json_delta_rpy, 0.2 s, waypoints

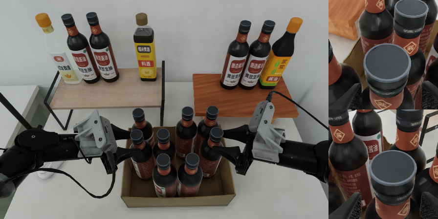R 265 -129 226, 43 79 -44, 87 -49 -5, 50. L 258 106 228, 33 -79 -51, -91 -41 3, 51. Camera -1 -3 708, 61 4 -79, 2 -100 -4

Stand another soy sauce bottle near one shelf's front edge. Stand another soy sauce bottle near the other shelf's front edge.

{"right": {"position": {"x": 7.7, "y": 17.9, "z": -7.2}, "rotation": {"roll": -2.1, "pitch": -2.4, "yaw": 6.3}, "grip": 0.53}, "left": {"position": {"x": 6.2, "y": -15.3, "z": -15.3}, "rotation": {"roll": 0.0, "pitch": -2.2, "yaw": -1.9}, "grip": 0.53}}
